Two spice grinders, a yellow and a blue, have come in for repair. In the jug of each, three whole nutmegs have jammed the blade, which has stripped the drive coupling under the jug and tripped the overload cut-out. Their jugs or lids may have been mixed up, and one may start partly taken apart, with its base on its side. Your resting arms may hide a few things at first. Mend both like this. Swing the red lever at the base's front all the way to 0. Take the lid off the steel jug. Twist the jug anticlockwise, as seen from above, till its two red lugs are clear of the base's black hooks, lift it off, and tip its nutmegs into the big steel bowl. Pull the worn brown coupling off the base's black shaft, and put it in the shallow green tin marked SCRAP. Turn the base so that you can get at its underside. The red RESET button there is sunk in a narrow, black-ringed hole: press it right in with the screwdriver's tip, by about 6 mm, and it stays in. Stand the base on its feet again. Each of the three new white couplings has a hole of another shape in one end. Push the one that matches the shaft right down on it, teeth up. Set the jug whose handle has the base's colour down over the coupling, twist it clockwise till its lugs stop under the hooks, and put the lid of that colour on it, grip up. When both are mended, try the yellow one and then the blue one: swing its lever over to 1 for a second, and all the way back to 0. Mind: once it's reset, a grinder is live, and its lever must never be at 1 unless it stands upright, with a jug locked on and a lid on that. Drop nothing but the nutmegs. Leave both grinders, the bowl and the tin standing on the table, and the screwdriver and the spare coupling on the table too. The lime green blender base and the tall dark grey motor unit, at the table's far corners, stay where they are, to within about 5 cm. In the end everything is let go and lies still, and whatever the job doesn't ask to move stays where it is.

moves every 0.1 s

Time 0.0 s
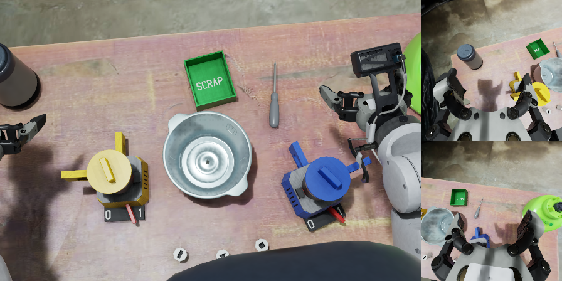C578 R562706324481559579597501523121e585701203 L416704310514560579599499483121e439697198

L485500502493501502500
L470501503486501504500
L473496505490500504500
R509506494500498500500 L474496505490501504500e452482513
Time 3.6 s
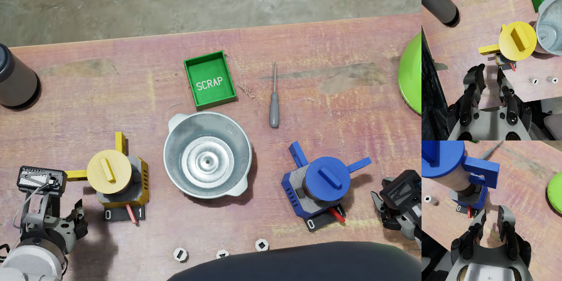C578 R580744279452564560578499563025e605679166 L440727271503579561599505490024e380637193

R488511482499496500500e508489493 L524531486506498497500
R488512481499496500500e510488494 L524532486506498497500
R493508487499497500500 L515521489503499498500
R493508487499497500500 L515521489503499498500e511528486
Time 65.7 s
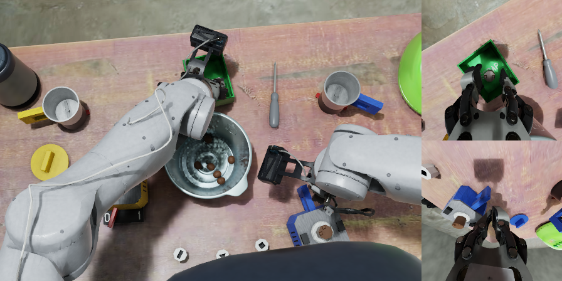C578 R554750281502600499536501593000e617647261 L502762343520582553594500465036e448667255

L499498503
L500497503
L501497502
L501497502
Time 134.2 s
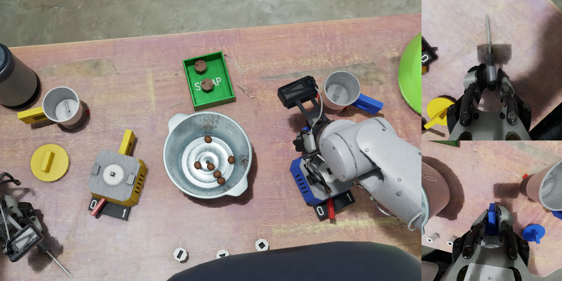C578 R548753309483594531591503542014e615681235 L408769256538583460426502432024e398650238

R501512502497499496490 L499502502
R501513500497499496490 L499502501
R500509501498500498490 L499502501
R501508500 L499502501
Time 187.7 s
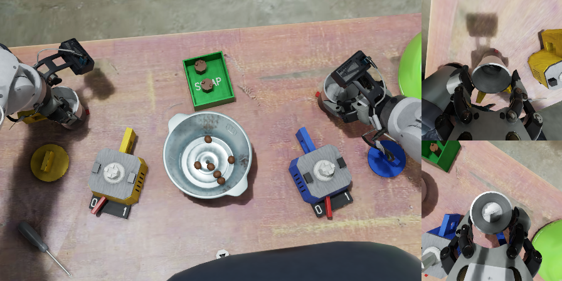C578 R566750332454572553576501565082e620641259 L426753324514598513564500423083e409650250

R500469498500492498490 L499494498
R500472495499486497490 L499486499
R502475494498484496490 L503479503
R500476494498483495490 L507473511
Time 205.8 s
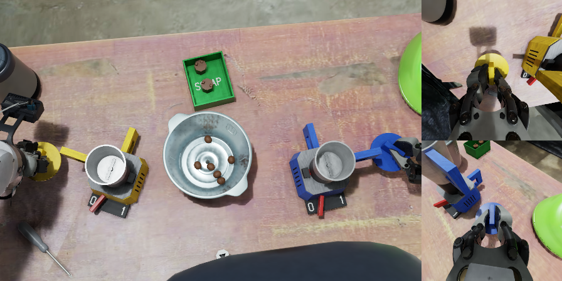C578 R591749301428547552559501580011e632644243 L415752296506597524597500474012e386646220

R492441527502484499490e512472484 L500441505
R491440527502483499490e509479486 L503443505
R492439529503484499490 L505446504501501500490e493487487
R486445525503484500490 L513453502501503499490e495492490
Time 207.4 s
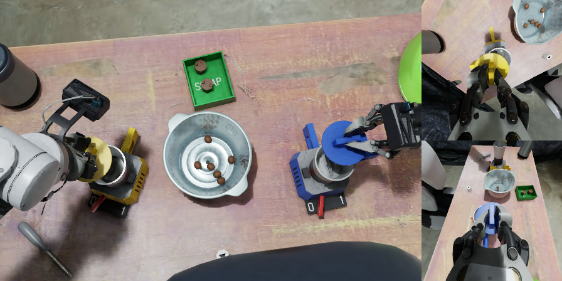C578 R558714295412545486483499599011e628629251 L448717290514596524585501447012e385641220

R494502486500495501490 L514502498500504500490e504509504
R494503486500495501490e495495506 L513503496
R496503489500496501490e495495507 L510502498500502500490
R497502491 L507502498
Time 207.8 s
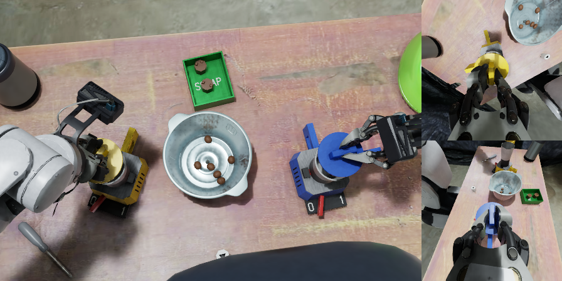C578 R556715291412544481478498597011e627628253 L453718290515596523583501444012e386643222

R498503496 L504504499
R499505498 L501505499
R500507499 L500507500
R499508499e493501508 L500507500
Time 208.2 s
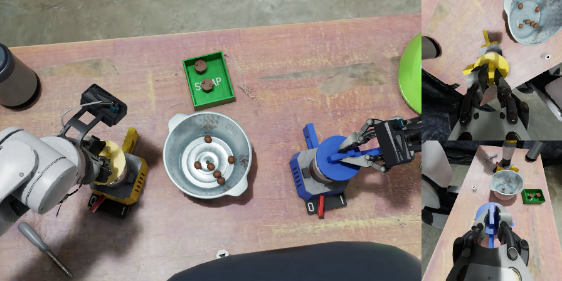C578 R556717290412544481477498597011e627628253 L453720289515596523583501444012e387644222

R499507500e493501508 L500506500
R500505499 L500503500
hold
hold
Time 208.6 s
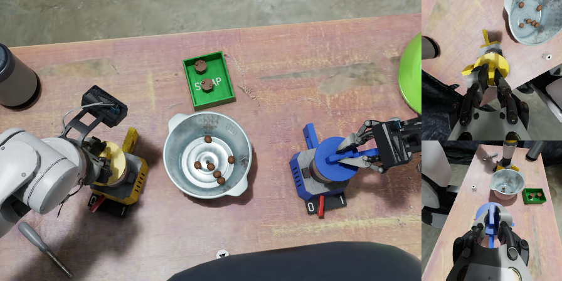C578 R556718290412544480477498597011e625628255 L453722289515596523583500444012e387645222

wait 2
R501502500 L501501500501501499490
R502503500 L501503501
R501506500 L499505500
R500507500 L499507500
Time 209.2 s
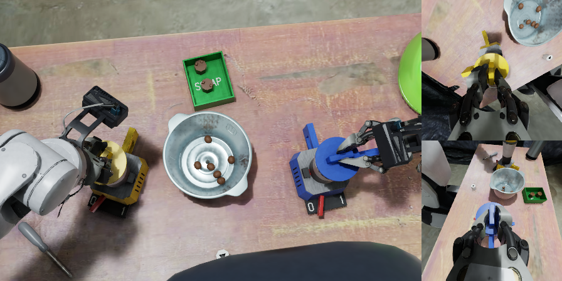C578 R556720290412544480477498597011e625629256 L453723290516596524582500443012e387645222

R500506499 L500506499
R499505500 L500506499
R499506501 L500507500
R499505501 L500506499
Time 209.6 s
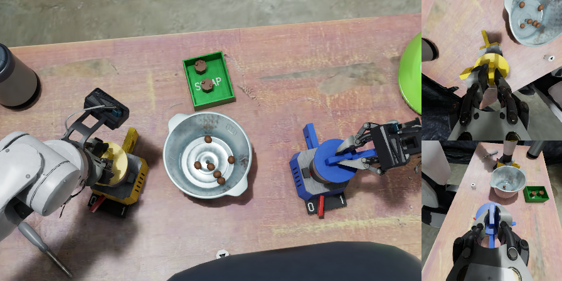C578 R556722289412544480477498597011e624631257 L454725290516596524582500443012e387646222

R500503500 L500503499
hold
hold
hold
R500501500501500500528 L500501500500500500527
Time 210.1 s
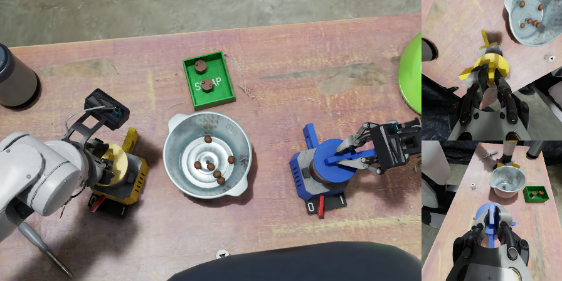C578 R556723290412544481477498597013e624631257 L454726290516596524582500443014e387646222

R500501500501500500528 L500501500500500500527
R500500500500500500522 L500501499500500500521
R500500500500500500506 L500500500500500500505
hold
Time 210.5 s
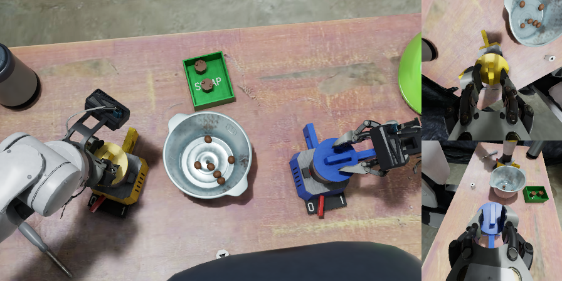C578 R556723290412544481477498597037e624631256 L454726290516596524582500443037e387646222

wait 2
R508489501
R516479502
R515473501503503498500
R509473496506505496500
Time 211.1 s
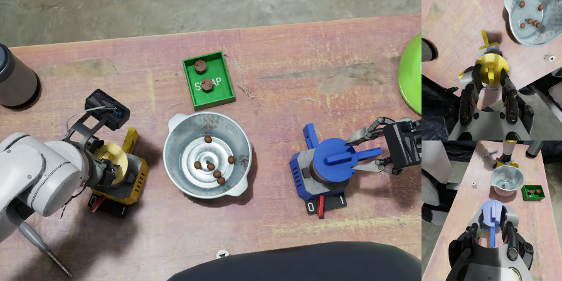C578 R561717289414547483478496598037e629627250 L454726290516596524582500443037e387646222

R501471489509507496500
R497471486512509495500
R496478491489517498500 L499490499
R495485499467525502500 L498481497
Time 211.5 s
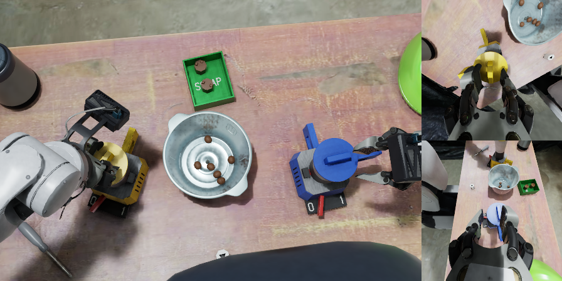C578 R560709285415553496498505600037e638624233 L454724288516596523582500443037e387645222

R499496501459526500500 L497475499
R500500498456526499500 L497475500
R500500498453527499500e471455541 L494479495503499499500
R502500498449528499500e459450551 L491484489506498498500
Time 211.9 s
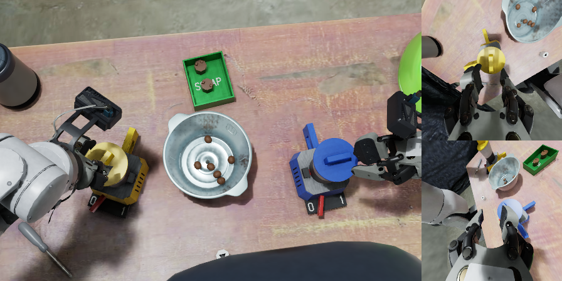C578 R559707285414550496528555579037e633615241 L452715287517595526583501444037e384640217

R503502498447530498500e448453555 L486493481508498496500
R504502500444532497500e444460553 L483499475508498495500
R501503485465528494494e472464515 L480502472508497496490
R497502472486525490494e497467480 L482504472508497496490
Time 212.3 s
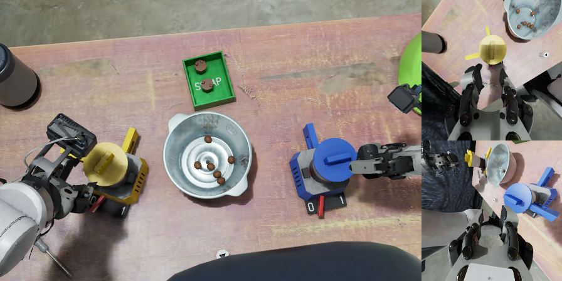C578 R560709282417556502554578533035e623603250 L446714279522589540584503447032e380632201

R496498473500509493495 L489504480504498497493
R491495481508506497491 L491509484504498497495
R494503480512509492492 L492512486508498495500
R491511475512510490495 L491523483508497495500
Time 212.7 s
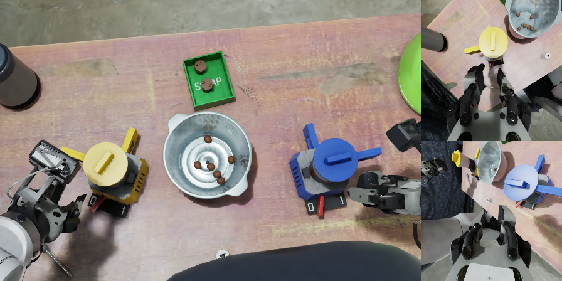C578 R559711273426565519567566535026e627598241 L443717274526583550586504449025e379625193

R492518482512510489500 L493529487507497495500
R494527488511509489500 L495533490507498494500
R494533489510509489500 L496534491507498494500
R494520493505506495500 L497523492503498497500
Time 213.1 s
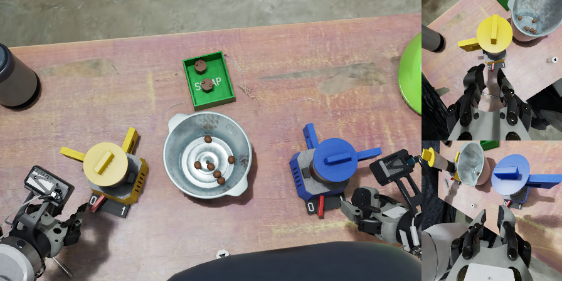C578 R558722270442571539581547535025e632608239 L441728271530575560588503452025e379627193

R492520492505506495500 L498523493504498497500
R497529497510507489500 L499525497508498495500
R494521492505506495500 L498523493504499497500
R495522492505507496500 L498523493504499497500
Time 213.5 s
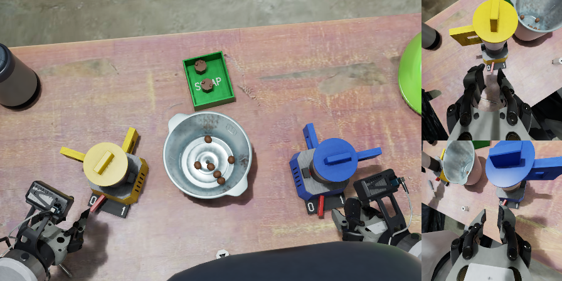C578 R557731268452573549587535534025e637622236 L441735270532569565589502454025e379632195

R498530497510508490500 L498525497508498495500
R500526492505508493500 L498523493504499497500
R498529489505507491500e485544524 L498521493503499497500
R495529489506505491500 L499519497505499496500
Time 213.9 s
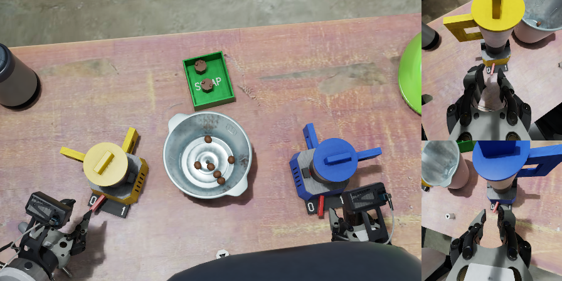C578 R558740269469570564595518527025e635640240 L440743270534559573590502456025e381639197

R493527489505503493500 L498522494504499497500
R494516491502501496500 L499513496e503514497
R496512494502502497500 L500511496502499499500e503512496
R498511499504503496500 L500510498503499498500
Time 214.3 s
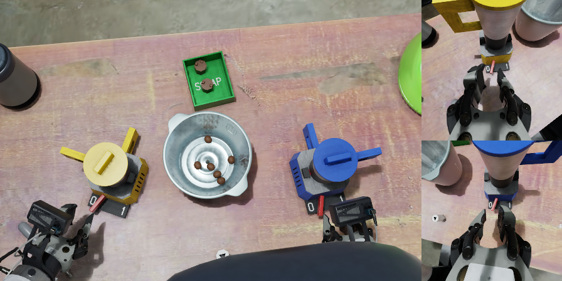C578 R558747267476568569597509524025e629652244 L440749269535555576590501457025e382645198

R497513497503502496500 L500511497503499498500
R497511497502502497500 L499509497
R498508498502502498500 L499508497501500499500
R498507498502501498500e490512505 L499506498502500498500
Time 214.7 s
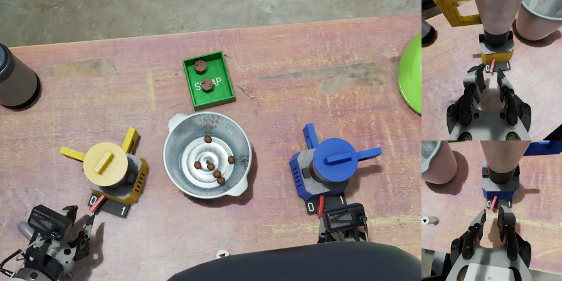C578 R557751266482566573598504521025e626659245 L440752269535551578591501458025e383649198

R499507499502501498500e490511505 L500507497
R498507499502501498500 L500508497501499499500
R499506499502501498500 L500505498
R498503499 L500503498
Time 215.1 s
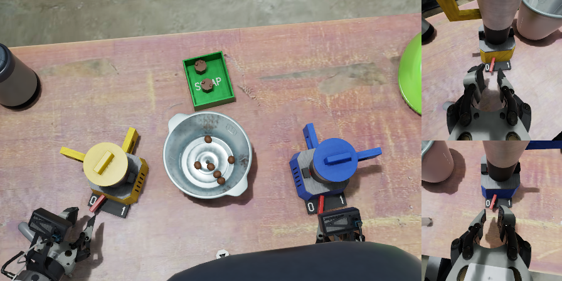C578 R557753266484565574598501520025e623663245 L440754268536550579591500459025e384652198

hold
hold
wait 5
L502506504
L504512509
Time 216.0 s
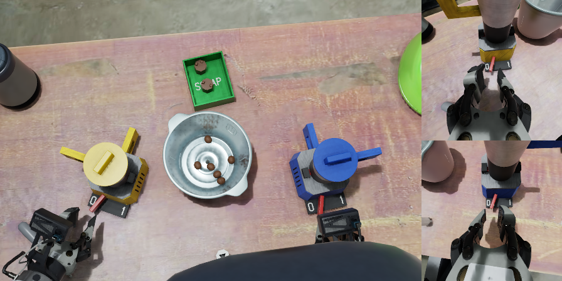C578 R557753266484565575598501520025e623663245 L440755268535550579591501459025e384652199

L505513512
L505510514
L505509514
L505510513
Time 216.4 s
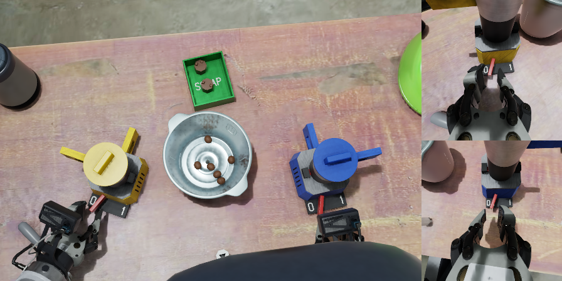C578 R557753266484565575598501520025e623663245 L442761272535550579591500459025e387658201

L508505506500498499500
L511500499500496500500
L515499493500496500500
L517500492500496499500
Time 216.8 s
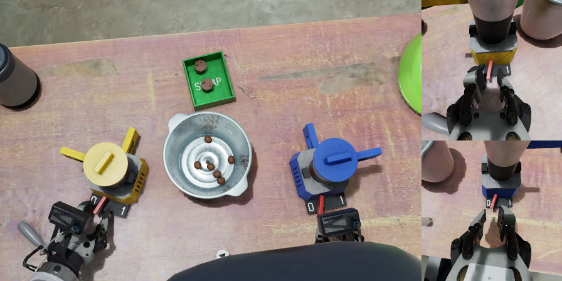C578 R557753266484565575598501520025e623663245 L446762272531550581593501464025e389661201

L516500494500495499500
L513499497500495499500
L511498498500496499500
L507498500
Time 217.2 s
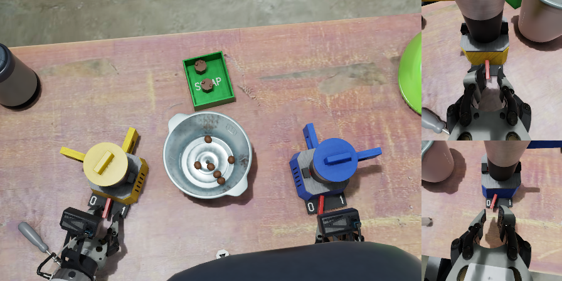C578 R557753266484565575598501520025e623663245 L450762271526550582595501469025e391664201

L507498501500498499500
L506499502500497500500
L508499501500496499500
L509499501500496499500
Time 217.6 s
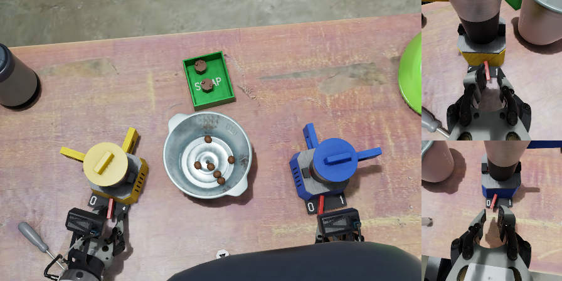C578 R557753266484565575598501520025e623663245 L452762271522550583597500474025e392666200

L508499501
L505499501
L501499501
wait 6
L501500499501499500500
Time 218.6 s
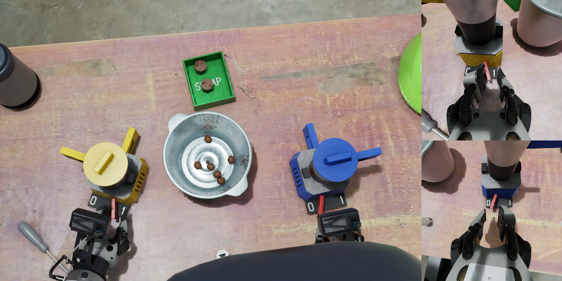C578 R557753266484565575598501520025e623663245 L454762271521550584597500475025e393667200

L501500499
hold
hold
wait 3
L494500501499502500500
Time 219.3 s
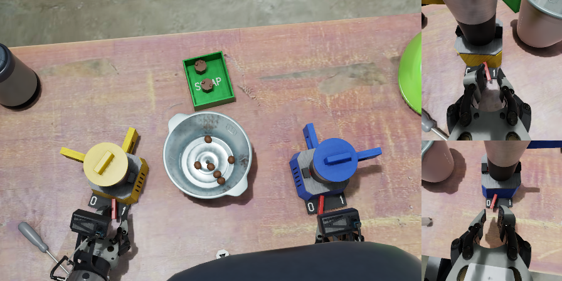C578 R557753266484565575598501520025e623663245 L454762271521549584597500476025e393667200

L488500502
R500505504 L483499503500503500500
R499510508 L483499504501503500500
R498511510 L482499506501504501500
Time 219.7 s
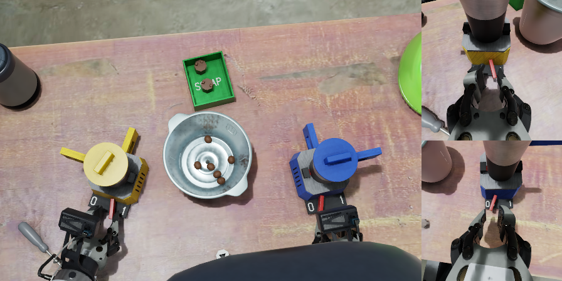C578 R557756268485565575598501520025e622664246 L449762271526550583596498471025e390664200

R498510509 L484499506501504501500
R499509507 L484499508501504502500
R499508505 L487499508501504501500
R499506504 L489499508501504501500
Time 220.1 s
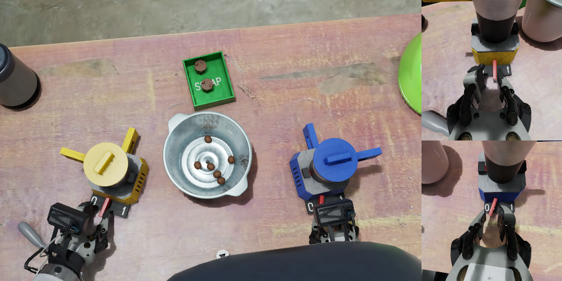C578 R556759271484564575598500520025e620665248 L445762273530549581594499466025e389662201

R499504502 L493499505
R499504501 L494499505500502501500
R499505501e494502506 L494499505500503500500
R499506502e493502507 L492499507501504501500
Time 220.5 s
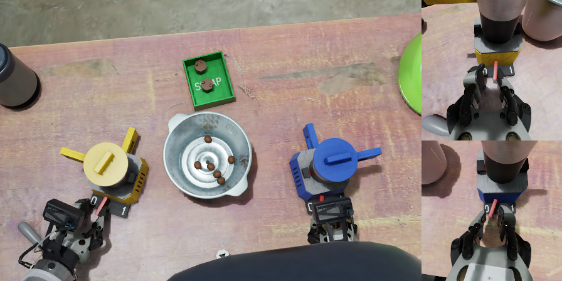C578 R556761272485565575598501519025e618666249 L443762274534550580592499462025e388661201

R499505503 L491499507501504501500
R499503502 L493499506
R500502499 L495499504
R500501498 L498499502
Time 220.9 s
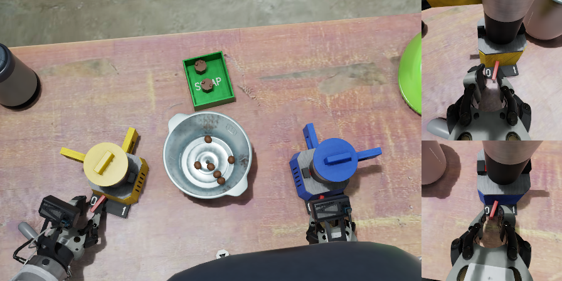C578 R556762273484564575598501520025e618665250 L441762275536549579591499459025e388659201

R501501498 L498499502
R501501499 L499499502
R500501499 L499499502
L499499501
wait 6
R507501499500496500500 L497492493
R513501498500491500500 L496484485
R520500501500488499500 L494480479
R521499504500488498500 L494479478499500500500
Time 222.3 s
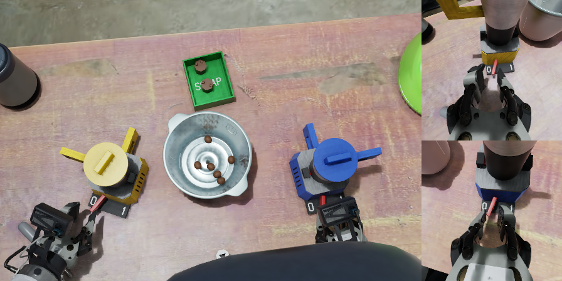C578 R559762271474565571594502533025e619660252 L439755270535549580591500460025e385653199

R521499507501488498500 L488476483499499500523
R517499508501488499500 L486476487499500500523
R515499507501490499500 L486480490500500500515
R512498507501492499500 L489484492500500500525
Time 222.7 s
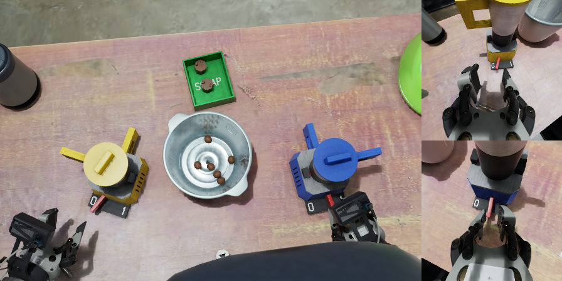C578 R564762273463565566588502548025e621653254 L434746266534549580592501460051e381643196

R509499506501494499500 L491487493499500499523
R507499506501496499500 L492490494499500499514
R505499504501496500500 L494492496
R504499503500496500500 L496493496
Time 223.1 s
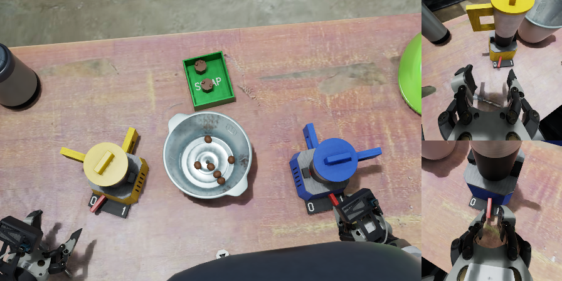C578 R566762274459565564584501554025e621651255 L431742264535550580592500460069e380638194

R504499503 L497494497
R503499503501498500500 L497495497
R502499503501497500500 L497495497
R503500503500497500500 L496495497
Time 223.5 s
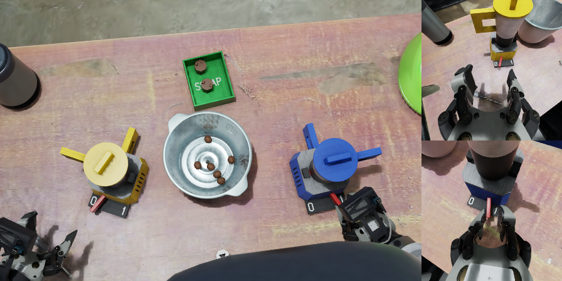C578 R567762275456565562582501557025e621649256 L429740264535550580592500460069e380635193

R502499502 L498496498
R502499502 L500499498
R501499502
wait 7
R501500500500499500500
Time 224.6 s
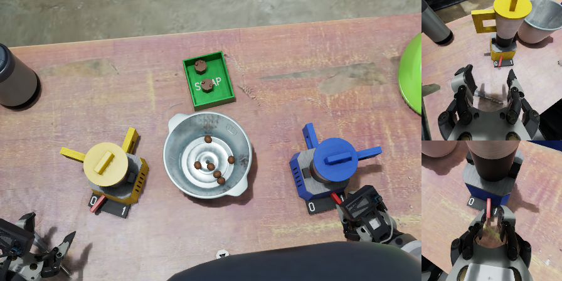C578 R568762275455565562582501558025e621648256 L429739263535550580592500460069e380634193

R502500500
hold
hold
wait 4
R495501497500502500500
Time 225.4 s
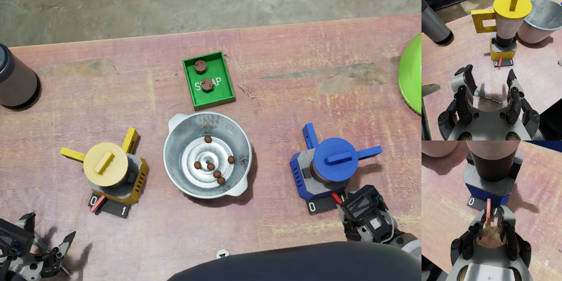C578 R568762275455565562582501558025e621649256 L429739263535550580592500460069e380634193

R490501495500505500500
R484500492500507500500
R482499491499507501500
R481500491499507502500
